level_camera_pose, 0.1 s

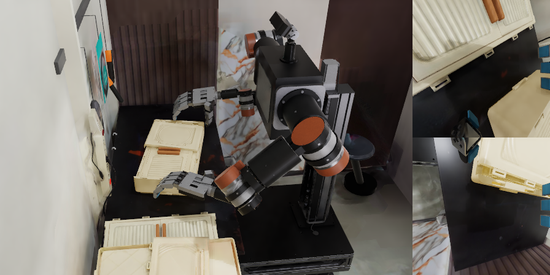R -40 1199 1924, 8 97 23, 83 6 -55, 141, tips -102 -33 150, -164 -201 127, -134 -218 126, -104 -235 124. L -72 1260 1395, -11 99 9, -99 -10 -11, 144, tips -104 36 147, -157 204 127, -127 222 126, -95 234 127. Camera 1322, 0 56 83, 100 0 0
R490800731508597523583506445141t500500500i500500500m500500500r500500500 L482815599489599509401490489144t500500500i500500500m500500500r500500500

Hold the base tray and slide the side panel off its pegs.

R489799731510597524583505445142r500499500 Lt499500500i500501499
